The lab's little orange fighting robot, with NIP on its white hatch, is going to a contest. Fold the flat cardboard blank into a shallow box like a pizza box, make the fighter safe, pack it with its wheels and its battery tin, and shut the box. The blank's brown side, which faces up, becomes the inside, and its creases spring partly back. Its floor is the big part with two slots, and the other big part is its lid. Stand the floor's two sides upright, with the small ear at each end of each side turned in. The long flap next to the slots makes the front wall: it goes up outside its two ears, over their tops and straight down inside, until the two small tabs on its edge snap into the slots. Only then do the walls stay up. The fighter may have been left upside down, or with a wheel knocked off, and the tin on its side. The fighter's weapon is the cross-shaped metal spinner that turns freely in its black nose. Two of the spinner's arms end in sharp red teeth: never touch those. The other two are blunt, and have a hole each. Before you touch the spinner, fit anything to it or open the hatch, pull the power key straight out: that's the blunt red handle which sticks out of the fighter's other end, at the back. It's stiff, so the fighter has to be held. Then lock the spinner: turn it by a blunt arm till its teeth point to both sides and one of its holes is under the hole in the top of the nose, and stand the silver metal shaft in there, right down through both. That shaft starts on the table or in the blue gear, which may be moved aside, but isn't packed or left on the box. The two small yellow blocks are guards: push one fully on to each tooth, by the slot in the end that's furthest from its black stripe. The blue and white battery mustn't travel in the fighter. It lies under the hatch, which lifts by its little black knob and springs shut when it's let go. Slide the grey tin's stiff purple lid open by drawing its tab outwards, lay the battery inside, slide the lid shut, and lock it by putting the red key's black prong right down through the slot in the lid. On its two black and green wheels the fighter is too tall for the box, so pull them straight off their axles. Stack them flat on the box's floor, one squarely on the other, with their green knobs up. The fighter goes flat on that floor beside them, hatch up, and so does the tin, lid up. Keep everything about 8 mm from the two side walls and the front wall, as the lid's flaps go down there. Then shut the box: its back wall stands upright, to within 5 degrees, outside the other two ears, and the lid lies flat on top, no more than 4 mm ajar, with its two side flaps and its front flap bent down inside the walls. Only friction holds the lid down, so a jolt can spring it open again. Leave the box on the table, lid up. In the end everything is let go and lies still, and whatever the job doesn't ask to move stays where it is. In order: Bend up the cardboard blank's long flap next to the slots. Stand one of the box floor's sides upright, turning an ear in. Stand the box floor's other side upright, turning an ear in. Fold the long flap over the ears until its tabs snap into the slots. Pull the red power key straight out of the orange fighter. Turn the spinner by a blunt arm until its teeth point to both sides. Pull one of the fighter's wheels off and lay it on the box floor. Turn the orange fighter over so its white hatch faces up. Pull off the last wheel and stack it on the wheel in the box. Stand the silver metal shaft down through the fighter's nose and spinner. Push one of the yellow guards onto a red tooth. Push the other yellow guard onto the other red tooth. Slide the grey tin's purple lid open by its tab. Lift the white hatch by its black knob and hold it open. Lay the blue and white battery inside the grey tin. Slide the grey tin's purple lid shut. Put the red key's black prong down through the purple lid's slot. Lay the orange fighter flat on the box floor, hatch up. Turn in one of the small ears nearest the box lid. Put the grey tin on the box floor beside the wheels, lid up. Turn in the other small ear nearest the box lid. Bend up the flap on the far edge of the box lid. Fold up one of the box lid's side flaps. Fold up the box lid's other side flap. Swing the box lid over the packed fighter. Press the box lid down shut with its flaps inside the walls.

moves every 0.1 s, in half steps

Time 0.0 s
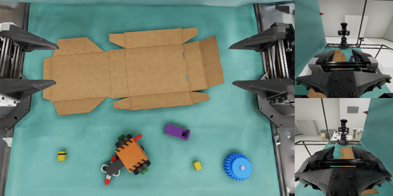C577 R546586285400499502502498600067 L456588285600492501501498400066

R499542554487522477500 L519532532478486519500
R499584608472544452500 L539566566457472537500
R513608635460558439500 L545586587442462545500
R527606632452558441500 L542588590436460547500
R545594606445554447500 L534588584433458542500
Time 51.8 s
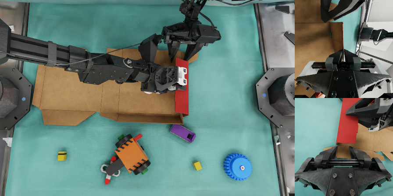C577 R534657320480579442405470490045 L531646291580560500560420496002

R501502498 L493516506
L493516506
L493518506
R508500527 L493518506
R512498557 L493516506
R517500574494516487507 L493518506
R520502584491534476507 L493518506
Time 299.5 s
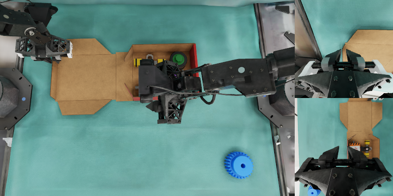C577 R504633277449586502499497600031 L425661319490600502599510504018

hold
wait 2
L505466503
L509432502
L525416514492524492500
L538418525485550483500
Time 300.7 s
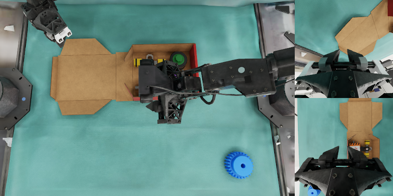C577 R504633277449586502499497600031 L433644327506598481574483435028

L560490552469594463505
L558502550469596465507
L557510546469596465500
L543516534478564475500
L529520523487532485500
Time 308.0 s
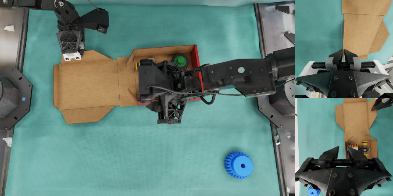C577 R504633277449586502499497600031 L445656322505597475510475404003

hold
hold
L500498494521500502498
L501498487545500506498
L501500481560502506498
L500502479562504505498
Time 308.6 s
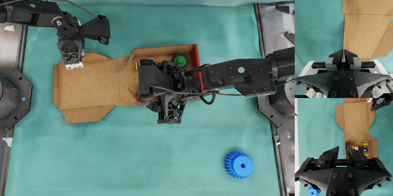C577 R504633277449586502499497600031 L446656320502600500512499401003

L498504480562504505498
L498506480562506507498
L499506484552506506498
L499504490541508505498
L495506497522506504498
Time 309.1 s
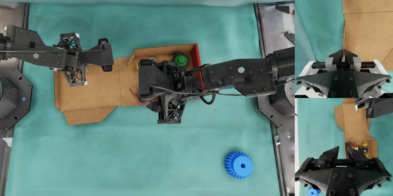C577 R504633277449586502499497600031 L447657315499594534512534407003

L494504500511506503498
L493504504492504502498
L491504507480502502498
L494502510472500497498
L497498511472498496499
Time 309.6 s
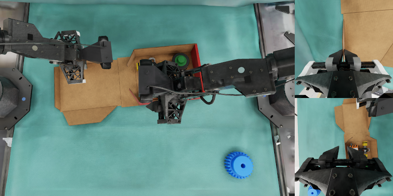C577 R504633277449586502499497600031 L446657316500596528509528404003

L497498511470498496499
L497498511470498496499
L498498507481498497517
L499500504491498498517
L501500502498500501512
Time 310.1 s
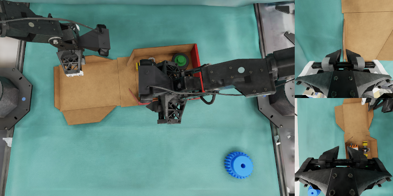C577 R504633277449586502499497600031 L446656318502599510510510401017

hold
hold
hold
hold
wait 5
L500466494
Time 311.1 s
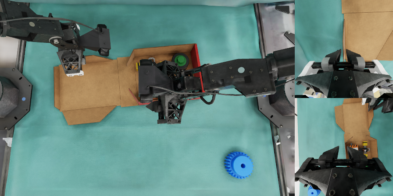C577 R504633277449586502499497600031 L446656318501599510510510401018

L501430489
L504420463508500500500
L509428437516500499500
L515458398532502501500
L519480376541502505500
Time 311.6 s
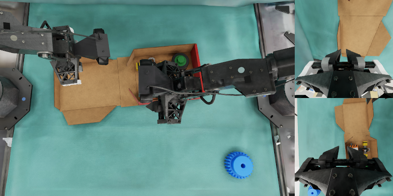C577 R504633277449586502499497600031 L448643306500597522513522403018

L517498360548506507507
L513508361548506509507
L515512363550504507507
L516514365550504507500
L514522373548502507505
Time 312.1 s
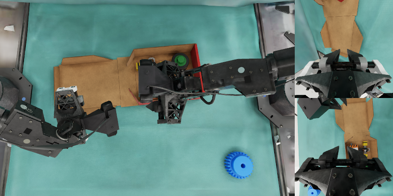C577 R504633277449586502499497600031 L452647274495584554509554417028

L512528382547502505500
L508536425530500502500
L504538462515500500500
L501524489506498498500
L501508498
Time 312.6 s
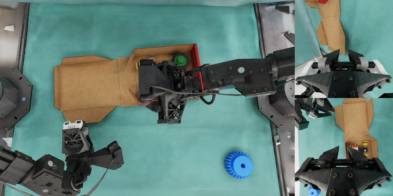C577 R504633277449586502499497600031 L453655261493574567507567426030

hold
L499496502
L499494502
L500494500
L499494502
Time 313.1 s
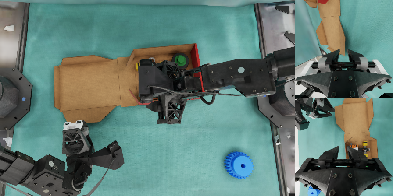C577 R504633277449586502499497600031 L453655261493574567508567427030

L499496502
L500496500
hold
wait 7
L496512514
L493526527
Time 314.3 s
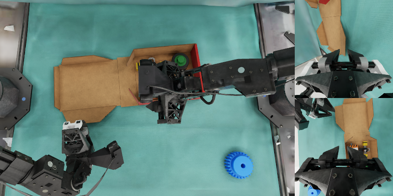C577 R504633277449586502499497600031 L453656261494574567508568427030

L492530531
L495530533
L495530533
L495532533
L494524523
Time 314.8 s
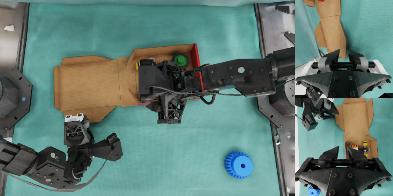C577 R504633277449586502499497600031 L452660266495574567509567426030

L494516514
L493508512501500504490
L494502516501500504490
L494498516501500504484
L496494516499500502489
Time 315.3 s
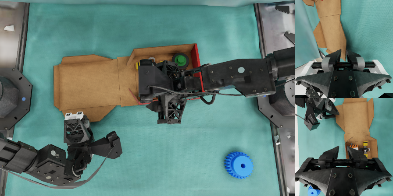C577 R504633277449586502499497600031 L452660267495574567508567426014

L497492518499498502484
L497490518499498502489
L496494516
L497498513
L497496518475498499500
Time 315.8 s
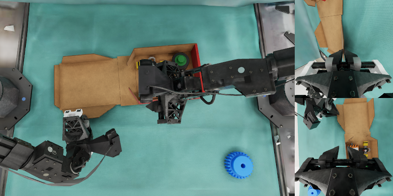C577 R504633277449586502499497600031 L452659269496576565507565424003

L496494522451498497500
L495492526436496493498
L495496526431496492498
L496498528429496493498
L496502528429496493498
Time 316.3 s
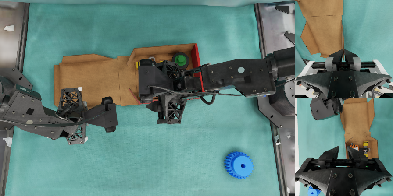C577 R504633277449586502499497600031 L451654274500597522508522403003

L495506526429494493498
L496508524429494493498
L496512522429492493499
L495514520429492493499
L498516515445492495499
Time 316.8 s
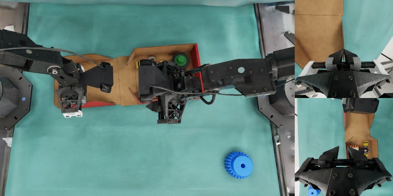C577 R504633277449586502499497600031 L451653281507596472508472404003

L499516511458492497499
L497516503475494501499
L498514499486494502499
L498512494505496505499
L497512490519496507499
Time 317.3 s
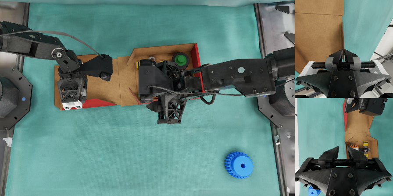C577 R504633277449586502499497600031 L451653282508592463510462408003

L497510488527498507498
L497510488529500506498
L497510490531500506498
L499510490531500506498
L498510494520500505516
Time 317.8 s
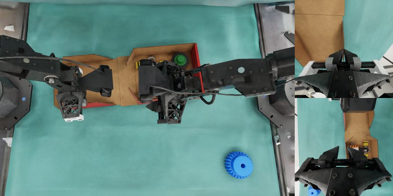C577 R504633277449586502499497600031 L451653279506598483511482402003

L499510498507502504516
L500510500501500504512
L502510499
L502510499
L502510499
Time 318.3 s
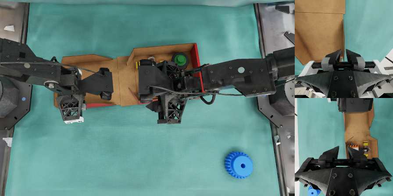C577 R504633277449586502499497600031 L450654279504599487512487402018

L504506501
L504502499
L504500501
hold
hold
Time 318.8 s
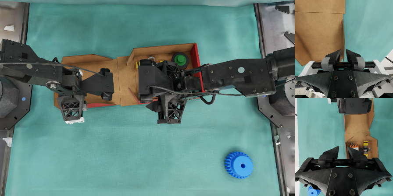C577 R504633277449586502499497600031 L450655279504599487512486402018

hold
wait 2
L502464506
L497428511
L484416525500500492500
L469424538501498483500
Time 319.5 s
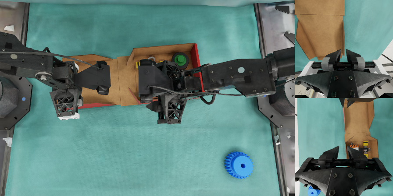C577 R504633277449586502499497600031 L450644281507599486510485402018

L445446557503494472495
L420468570501494468495
R448504500500498506500 L409480576502492464493
R396508500497496513500 L409486576500490465500
R359510500499496517500 L411486573500490463500
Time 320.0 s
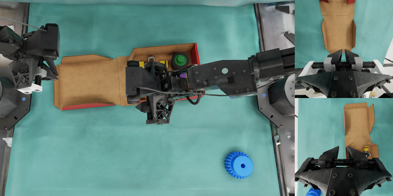C577 R497634277447585501497497600031 L436635296532594489507486401009

R351508503497496519500 L410488571498488463500
R350506499498496521500 L412486571495486462492
R348502499498496521500 L415486568493486460492
R349500501498496521500 L446492538492488473500
R351498501498494521500 L478500510489492484500
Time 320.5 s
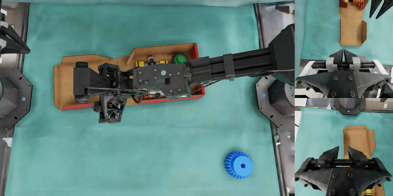C577 R465638277436577498494498600031 L416632313555583497511489401000

R379502499499496517500 L503504489490502494500
R410506498497498513500 L505508488491502496500
R446508499499498511500 L506508490491500498500
R468510499500498506500 L505508488491500498500
R483500499 L503508489491500498500
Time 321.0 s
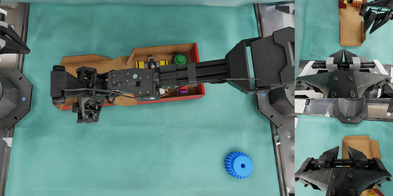C577 R448646278432573496492498600031 L416632313557582495510487401000

R490484501 L504506491493500498500
R492476500500500506500 L502504493
R494474500500500506500
R494476500
R494476500
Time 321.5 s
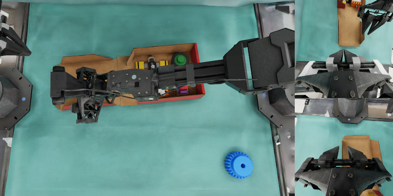C577 R448646277431573496492498600031 L416632312558581493510484402000

R496478499
R496478501
R496478501
R498482501
R498482501
R498486499
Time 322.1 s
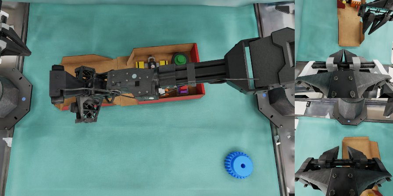C577 R447645278431572496492498600031 L416632312558581493510484402000

R498492501
hold
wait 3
R499516496
R498532492
R498536492
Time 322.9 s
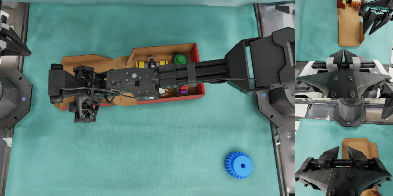C577 R446643278429570496492497600031 L416632312558581493510484402000

R496548493
R494558493
R493560491500498494500
R498550492
R498548492
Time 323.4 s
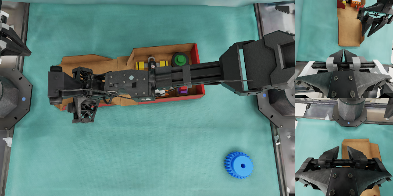C577 R444646278428570496492497600031 L416632312558581493510484402000

R496548493
R495550491
R495554491500500494500
R498548492
R502544491498498494478
